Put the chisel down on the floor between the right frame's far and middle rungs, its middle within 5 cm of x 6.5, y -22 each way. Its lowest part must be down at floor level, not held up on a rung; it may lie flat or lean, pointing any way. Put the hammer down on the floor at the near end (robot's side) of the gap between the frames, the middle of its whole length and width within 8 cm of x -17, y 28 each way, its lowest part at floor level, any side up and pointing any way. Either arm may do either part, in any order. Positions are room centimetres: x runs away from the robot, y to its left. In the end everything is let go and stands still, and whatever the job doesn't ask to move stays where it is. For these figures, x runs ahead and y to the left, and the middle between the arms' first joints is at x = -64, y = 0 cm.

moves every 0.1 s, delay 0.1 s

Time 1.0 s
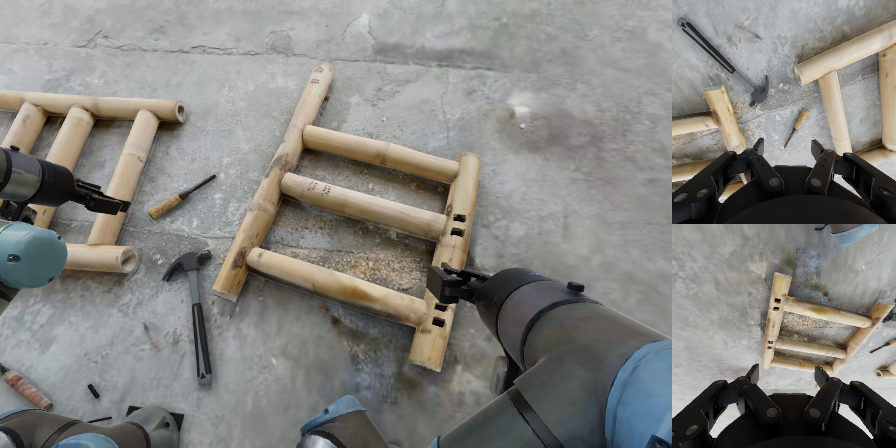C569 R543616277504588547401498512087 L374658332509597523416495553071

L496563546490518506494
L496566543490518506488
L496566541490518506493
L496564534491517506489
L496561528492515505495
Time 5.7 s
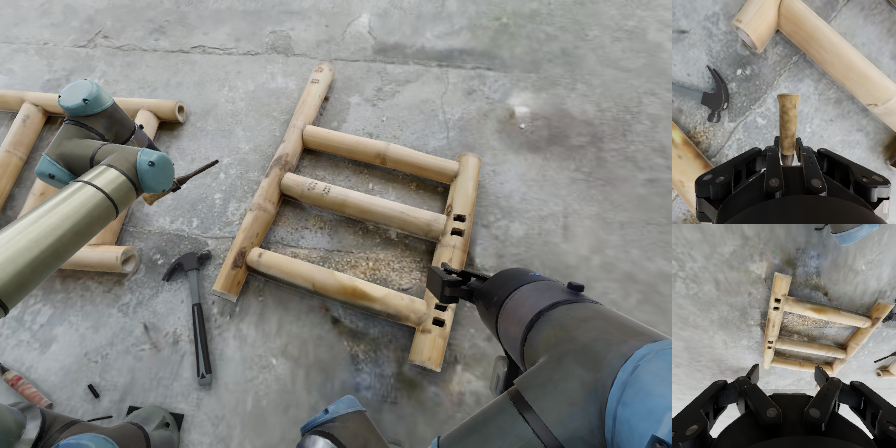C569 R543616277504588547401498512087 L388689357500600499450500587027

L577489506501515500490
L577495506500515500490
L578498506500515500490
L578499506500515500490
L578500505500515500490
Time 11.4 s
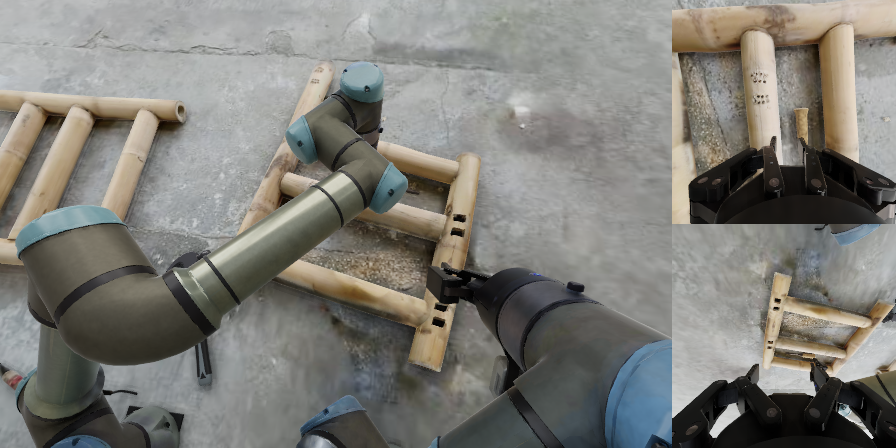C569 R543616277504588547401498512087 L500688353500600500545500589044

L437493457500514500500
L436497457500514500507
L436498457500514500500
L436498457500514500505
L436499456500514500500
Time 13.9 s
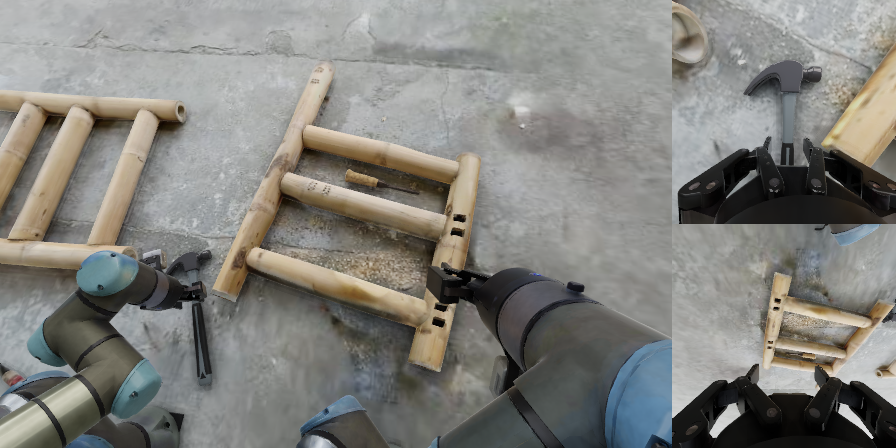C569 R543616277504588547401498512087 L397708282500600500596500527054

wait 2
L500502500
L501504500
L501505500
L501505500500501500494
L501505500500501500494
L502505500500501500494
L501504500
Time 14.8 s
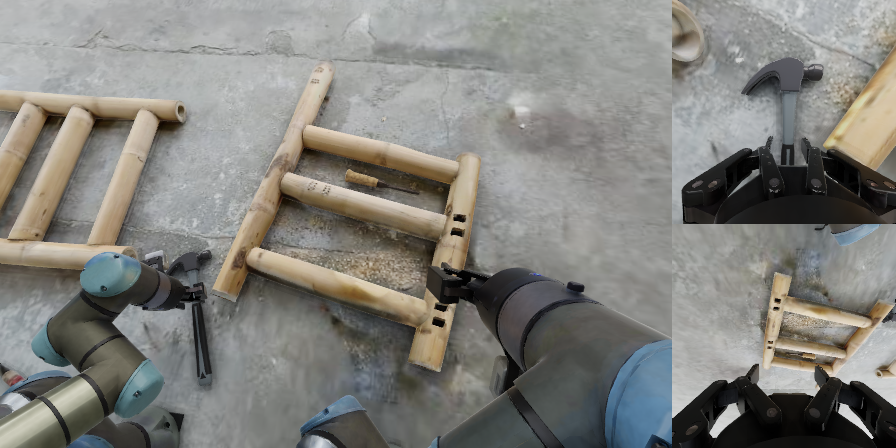C569 R543616277504588547401498512087 L397710282500600500596500527048

L501504500
L500503500
L500503500
L500503500
L501504500
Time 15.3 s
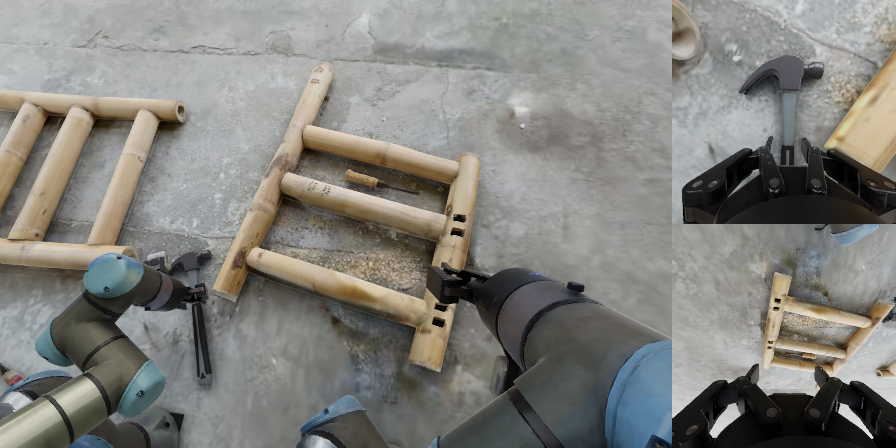C569 R543616277504588547401498512087 L397711281500600500596500526048

L501503501
L501502501
L500502500
L500503500
L500504500
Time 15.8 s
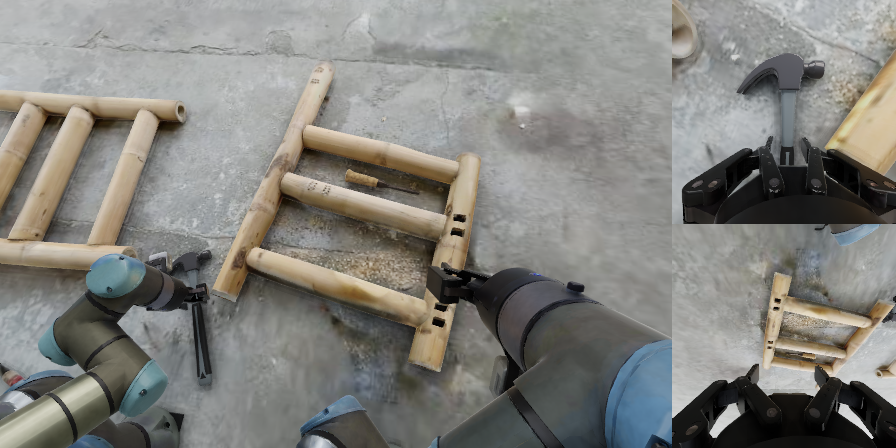C569 R543616277504588547401498512087 L397712281500600500596500526048

L500503501
L500502501
L500501500500500500460
L500501500500500500460
L500500500500500500460
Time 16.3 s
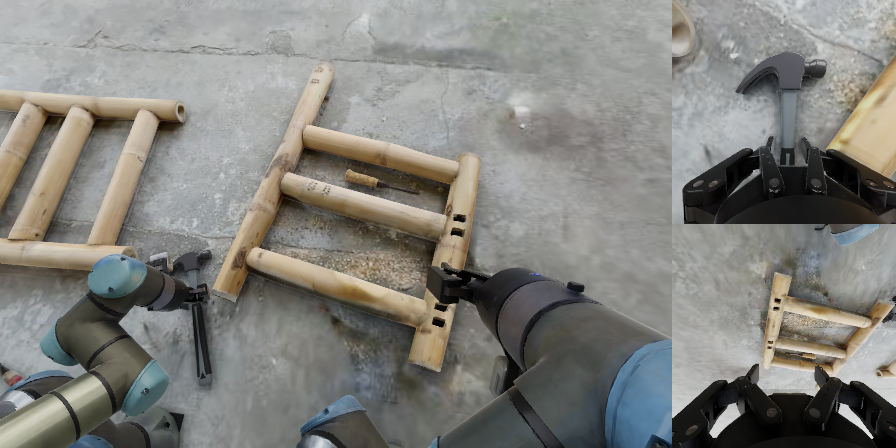C569 R543616277504588547401498512087 L397713281500600500596500527030

L500500500500500500470
L500500500500500500471
L500500500500500500471
L500491500500500500471
L500482500
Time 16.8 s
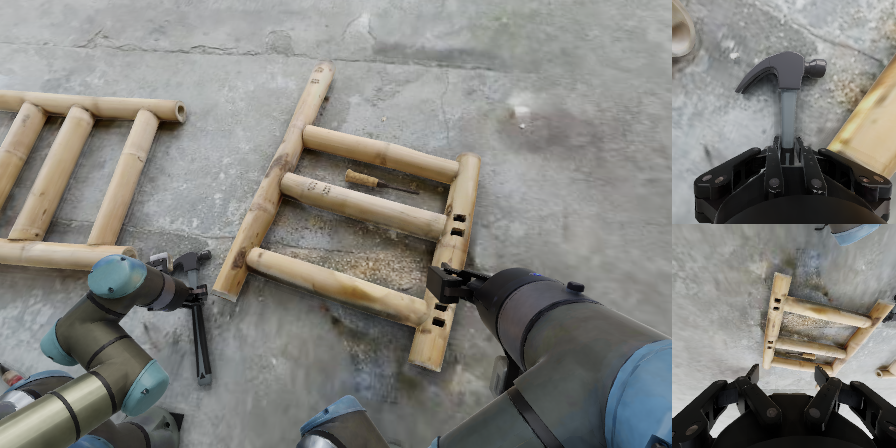C569 R543616277504588547401498512087 L397713281500600500596501527029

L501471510500502500490
L501467519
L501472539500506499490
L500480552501508499490
L499492567500511500490
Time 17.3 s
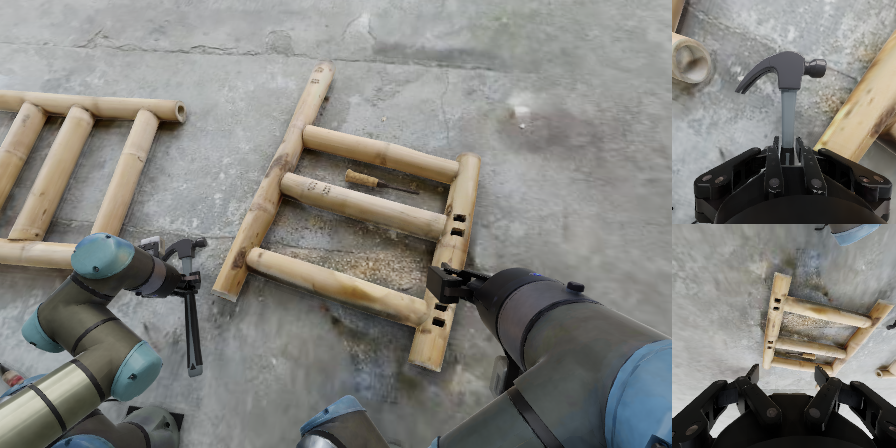C569 R543616277504588547401498512087 L397701293500600499598500520029

L499496571500511500490
L498502568500511500490
L499504561500510499490
L500510548500508500490
L500513541500507500490
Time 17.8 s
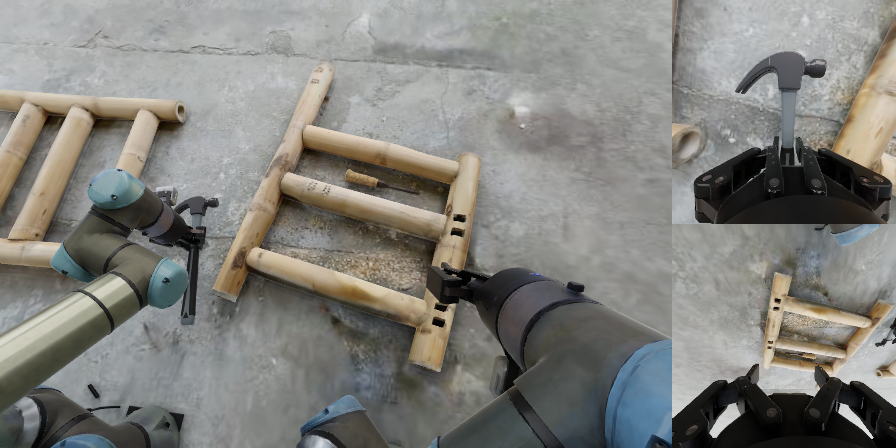C569 R543616277504588547401498512087 L397702319500600499600500506029

L500518521501504500490
L500518511
L500512500
L500505501
hold
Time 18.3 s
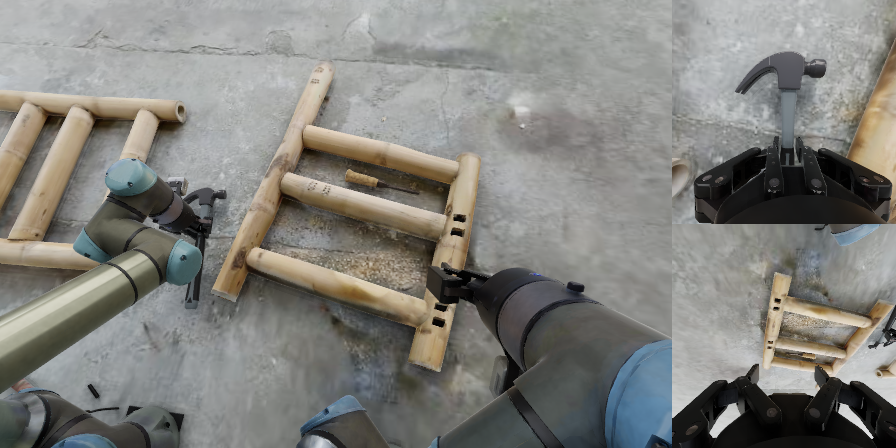C569 R543616277504588547401498512087 L396708327500600500600500501029

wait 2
L500502501
L501505501
L501507501
L500508500
L500508500
L500509499
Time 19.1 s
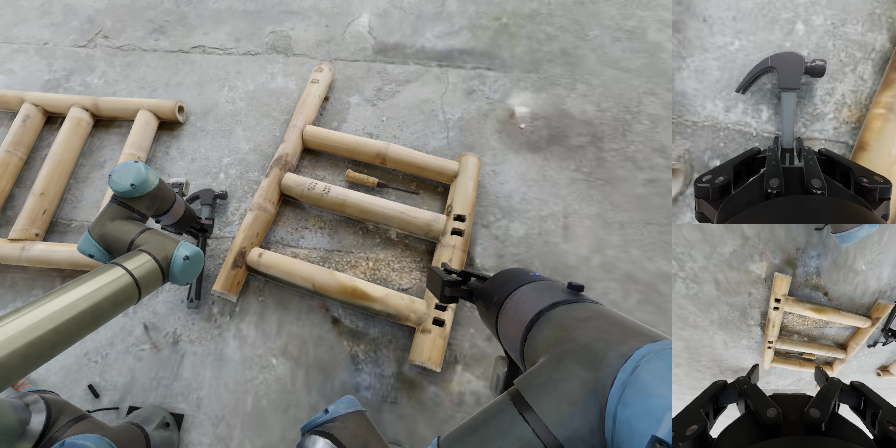C569 R543616277504588547401498512087 L397711327500600500600500501029

L500506499499501500518
L500502499499501500518
L500500500500501500518
L500500500500500500512
hold
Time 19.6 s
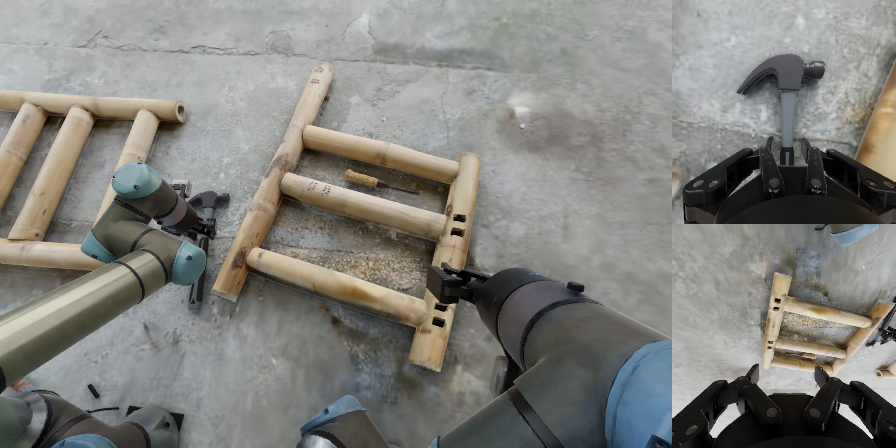C569 R543616277504588547401498512087 L397712327500600500600500500047

hold
L500491500
L500482500
L501469501
L501464500
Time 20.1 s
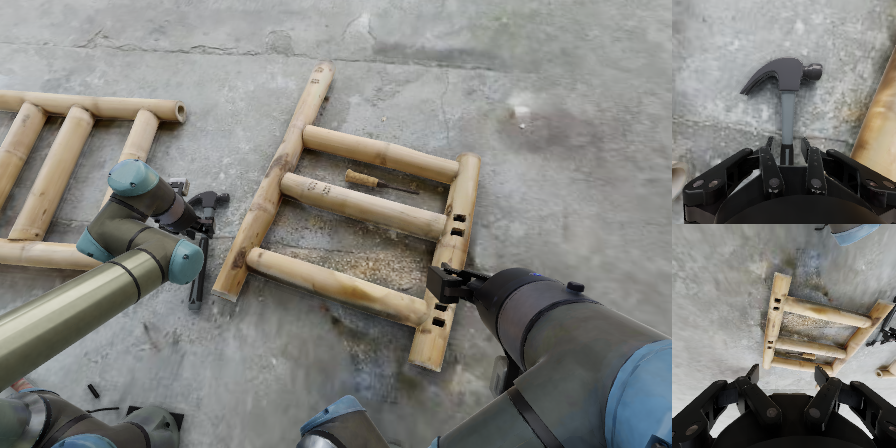C569 R543616277504588547401498512087 L396709327500600499600500500047

L501457501500500500523
L500454500500500500523
L501457501501500500536
L500462500501500500522
L500473500500500500517
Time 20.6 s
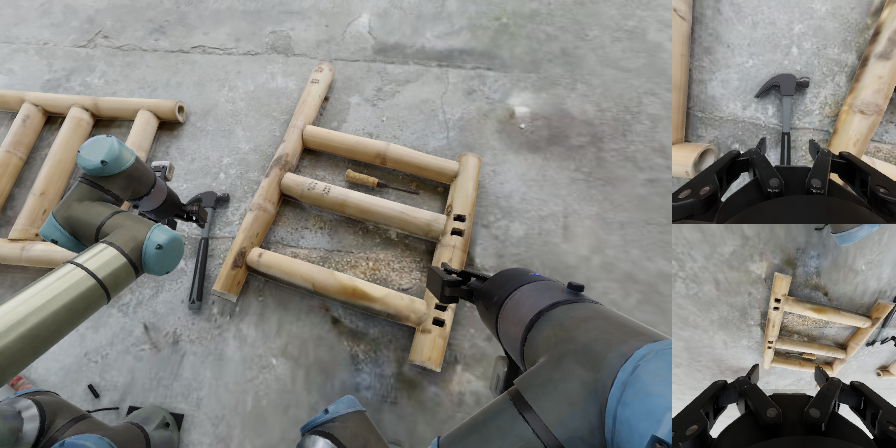C569 R543616277504588547401498512087 L397689327500600500600500500079

L500478500500500500508
L500489500
L500494501
hold
hold
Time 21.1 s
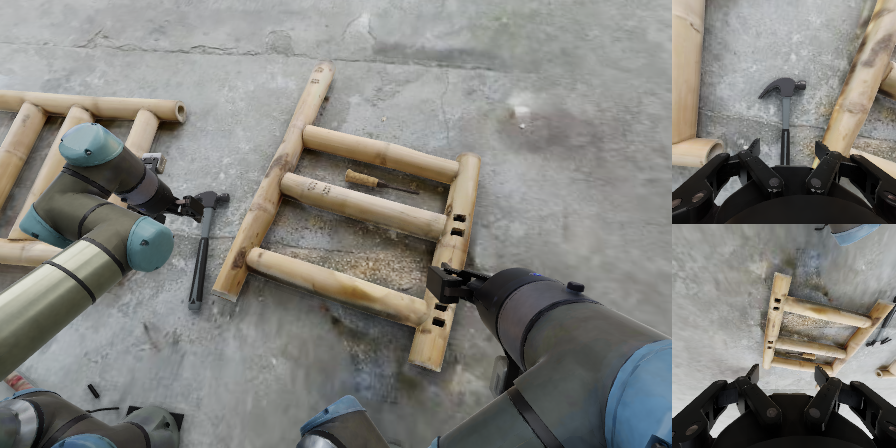C569 R543616277504588547401498512087 L397683327500600500600500500087

hold
hold
hold
hold
hold
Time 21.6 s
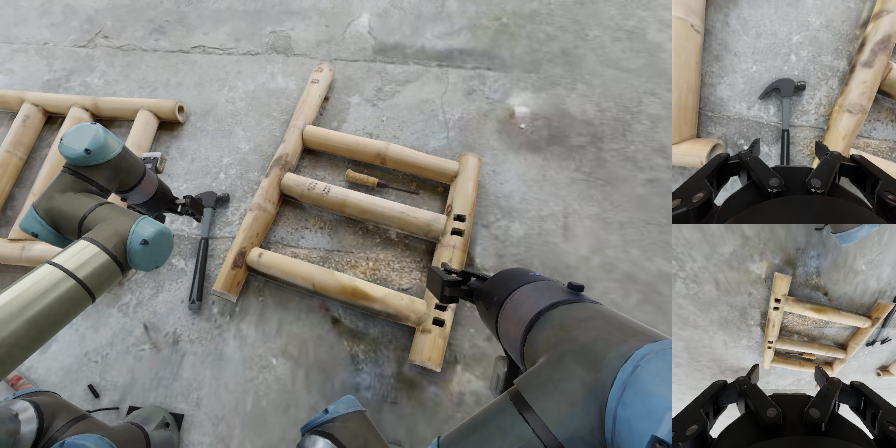C569 R543616277504588547401498512087 L397683327500600500600500500087

hold
hold
hold
hold
hold
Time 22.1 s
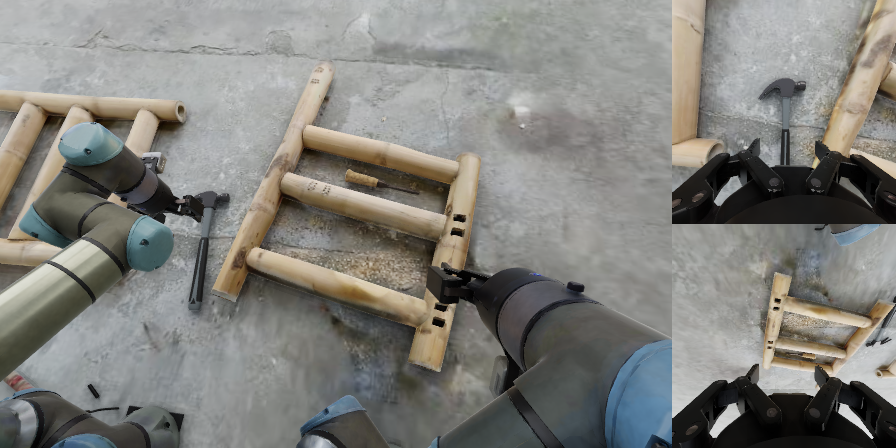C569 R543616277504588547401498512087 L397683327500600500600500500087

hold
hold
hold
hold
hold
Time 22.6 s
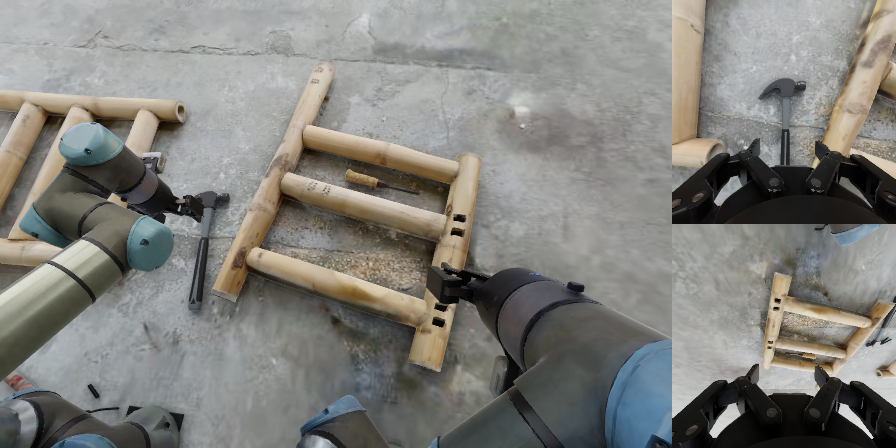C569 R543616277504588547401498512087 L397683327500600500600500500087

done
